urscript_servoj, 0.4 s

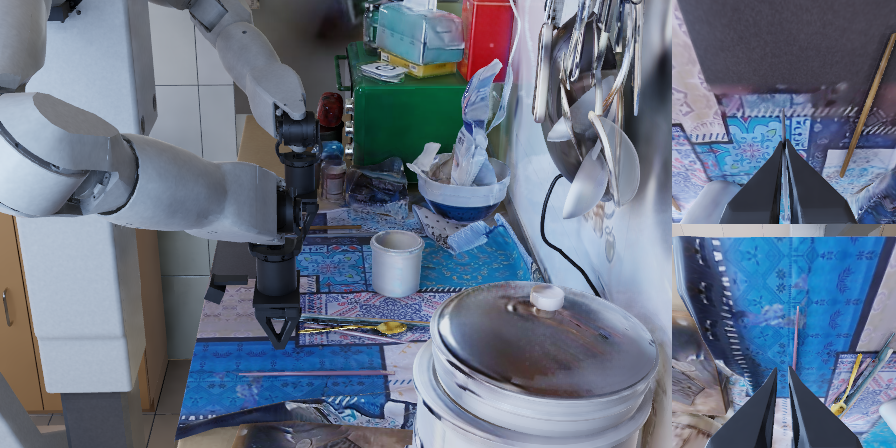R joints -47 -73 88 118 52 32 57, 353 -301 80, 0 0 -100, 2 100 0, 13. L joints 45 52 -86 -111 -47 -24 70, 385 141 51, 0 1 -100, 2 100 1, 4. Camera 399 -1477 809, 3 91 -42, 100 -3 0
servoj([-0.8130, -1.2656, 1.5276, 2.0545, 0.9012, 0.5554, 0.9951]) # right
rq_move(218) # right
servoj([0.7817, 0.9021, -1.4954, -1.9450, -0.8280, -0.4229, 1.2266]) # left
rq_move(243) # left

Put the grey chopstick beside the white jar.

rq_move(220) # right
servoj([0.7505, 0.8813, -1.4717, -1.8443, -0.8747, -0.4735, 1.1691]) # left
rq_move(255) # left
